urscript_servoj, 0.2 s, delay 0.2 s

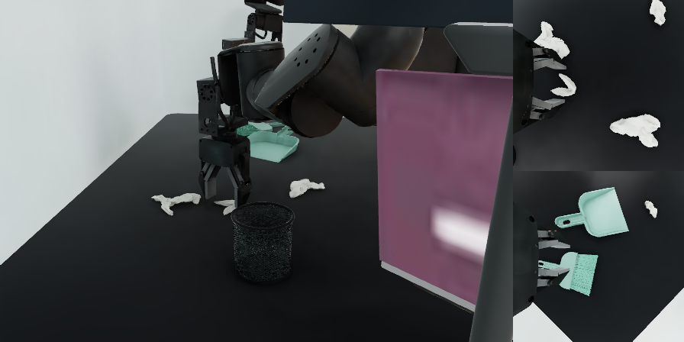R joints -71 -88 93 -122 -62 62 12, 287 -403 102, 6 6 -100, 69 -73 -1, 42. L joints -25 42 -66 -115 -51 37 -84, 305 129 21, 1 0 -100, -89 46 -1, 63. Camera 162 1009 401, 9 -94 -34, -100 -10 0
servoj([-1.2430, -1.5374, 1.6280, -2.1362, -1.0864, 1.0905, 0.2059]) # right
rq_move(155) # right
servoj([-0.4398, 0.7290, -1.1591, -2.0137, -0.8986, 0.6534, -1.4624]) # left
rq_move(103) # left

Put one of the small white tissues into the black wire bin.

servoj([-0.4324, 0.7187, -1.1646, -1.9819, -0.8932, 0.6401, -1.4358]) # left
rq_move(104) # left
